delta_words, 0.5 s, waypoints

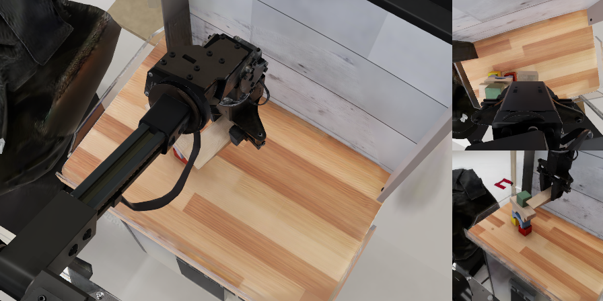R 4 631 253, 2 100 4, 67 2 -74, 28. Camera 805, 0 94 33, 100 0 0

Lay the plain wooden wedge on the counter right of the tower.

R right 55 down 65 near 34 tipnear 1 cw 2 tipleft 1 close 28
